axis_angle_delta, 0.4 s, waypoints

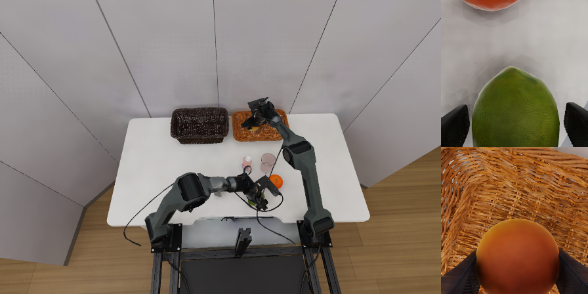R 537 -117 73, 32 13 -94, 37 -93 0, 58. L 150 -105 33, 3 -30 -95, -84 -53 14, 79. Camera -174 42 1078, 50 1 -87, -2 -100 -3

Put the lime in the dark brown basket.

right position: 0.0 0.0 0.0; gripper: 1.6
left position: 0.0 -0.2 0.0; rotation: -0.91 0.12 -0.39 0.3; gripper: 1.6
